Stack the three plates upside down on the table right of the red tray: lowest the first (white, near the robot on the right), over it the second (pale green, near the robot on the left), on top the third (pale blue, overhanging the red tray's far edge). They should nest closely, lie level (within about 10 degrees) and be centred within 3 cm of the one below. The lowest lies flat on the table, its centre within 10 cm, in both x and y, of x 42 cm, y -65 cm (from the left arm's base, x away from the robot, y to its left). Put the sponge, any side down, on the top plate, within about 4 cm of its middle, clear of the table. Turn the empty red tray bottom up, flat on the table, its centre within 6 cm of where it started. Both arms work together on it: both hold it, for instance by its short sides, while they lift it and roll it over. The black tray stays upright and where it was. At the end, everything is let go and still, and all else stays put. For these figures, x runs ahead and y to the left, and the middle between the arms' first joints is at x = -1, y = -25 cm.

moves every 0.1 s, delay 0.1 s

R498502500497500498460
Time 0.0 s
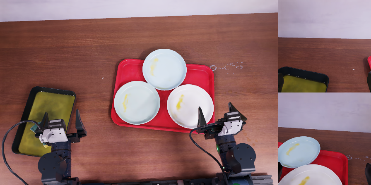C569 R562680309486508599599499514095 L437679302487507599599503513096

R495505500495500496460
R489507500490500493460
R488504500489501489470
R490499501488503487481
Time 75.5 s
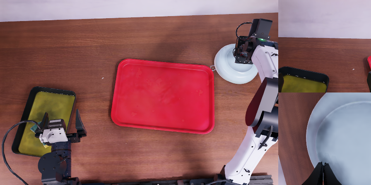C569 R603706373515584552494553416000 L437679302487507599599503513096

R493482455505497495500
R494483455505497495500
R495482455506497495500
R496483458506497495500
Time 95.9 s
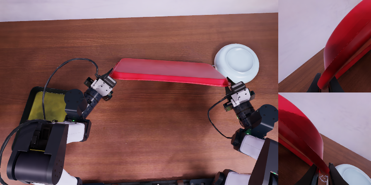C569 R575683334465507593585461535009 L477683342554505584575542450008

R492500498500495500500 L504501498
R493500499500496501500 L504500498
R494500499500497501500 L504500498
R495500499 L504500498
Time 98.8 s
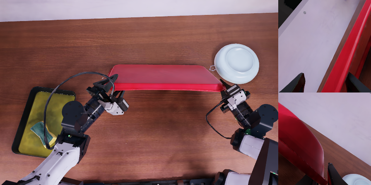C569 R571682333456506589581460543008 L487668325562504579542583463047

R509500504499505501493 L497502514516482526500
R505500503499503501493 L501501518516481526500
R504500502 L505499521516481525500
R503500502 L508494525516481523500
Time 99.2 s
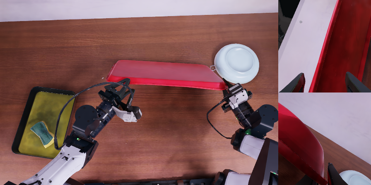C569 R572682333458506591582461541008 L498671322561507579518596478047

R503500502 L508488527516482519500
R502500501 L505486526514482515500
L501487525512483512500
L494489524509483508500
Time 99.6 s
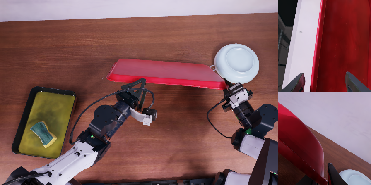C569 R573682334459507591583461540008 L507669323560507580505599488047

L491488524507484506500
L491487523506485504500
L492486522506486503500
L491491521504486503500
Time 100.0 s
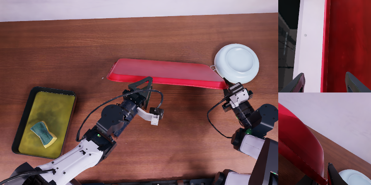C569 R573682334459507591583461540008 L510666323559504581501600494047

L489493521503486503500
L488493521503487503500
L486491521502487502500
L486490520501488502500
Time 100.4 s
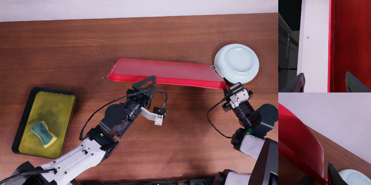C569 R573682334459507591583461540008 L512665323559504581498600496047

L485489519501488501500
L484487519502487499500
L483486518503487499500
L483486518503487499500
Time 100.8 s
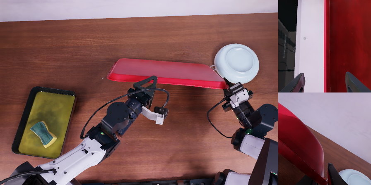C569 R573682334459507591583461540008 L513666323559507580496600494047

L482486519503487499500
L482485519504487498500
L483488517503488499500
L485494513502490500500
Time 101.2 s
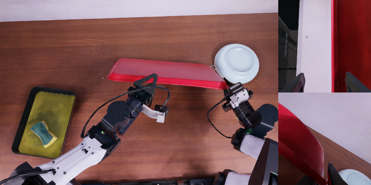C569 R573682334459507591583461540008 L512664325556506582497600495047

L488496510502492500500
L491499507501494500500
L495499504501497500500
L498500502
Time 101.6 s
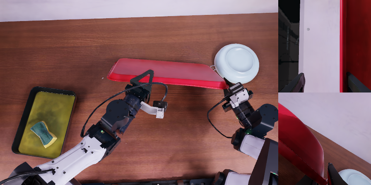C569 R573682334459507591583461540008 L509663328550504586497600496047

hold
hold
hold
R501501497500500498525
R502502494500500497525
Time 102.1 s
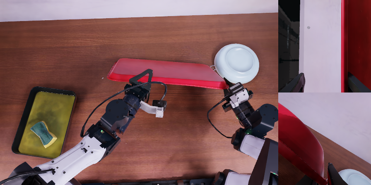C569 R574683334462508592584462539023 L509663328550504587497600497047

R505504490500500495517
R503504485500498493500 L501501500
R508507482497501491500 L500503498
R512507481497503489500 L500506496499500500500
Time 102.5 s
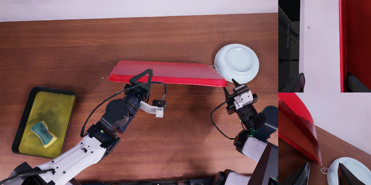C569 R580687331469515594587465535032 L509663328550504587497600497047

R517507481496506487500 L499509493
R520510481494508487500 L498512491
R517509482494507489500 L496518488
R515506485495506490500 L496523485497499502500
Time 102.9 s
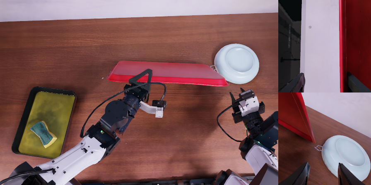C569 R589691325484528595589463526032 L509663327550502587499600498047

R506503490496503494500 L496529480496498502500
R499499494497501497500 L496533477495498502500
R495495497499499499500 L495536475495499502500
R495492498500499500500 L494537476495499501500
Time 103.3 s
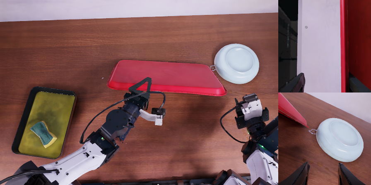C569 R592694321492537593591465522032 L508670322549504587497600497047

R495491500500498501500 L494539476494498501500
R495489501500498501500 L495543477493498502500
R496487502501499501500 L495545478492498502500
R497483504502499500500 L495546478492498502500
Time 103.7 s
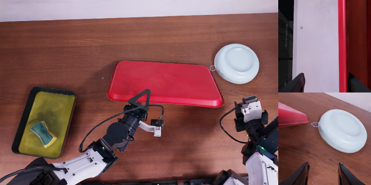C569 R592696318494543590593471520032 L508679315549506587497600495047

R497482505502499501500 L495545480491498501500
R497483505502499501500 L494545482490499501500
R497482505502499501500 L494543484489499500500
R496483505502499501500 L495540484489499499500
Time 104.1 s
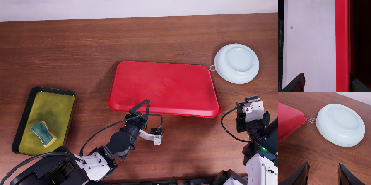C569 R594696316498547588596475515032 L508691311548512587497599488047

R496482505502499502500 L497538485486499499500
R495482505501499502500 L498538487482498498500
R495482505501499502500 L498538489479498499500
R495482505501499502500 L499538491478498499500
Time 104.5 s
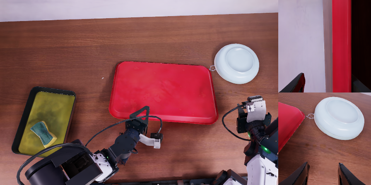C569 R595696315502552585598481510032 L507704308545530584494595470047

R494483505501499502500 L502530494479498498500
R494483506502498502500 L505522496481498496500
R494482507502498502500 L505516496482498496500
R494482507502498502500 L506512496482497495500
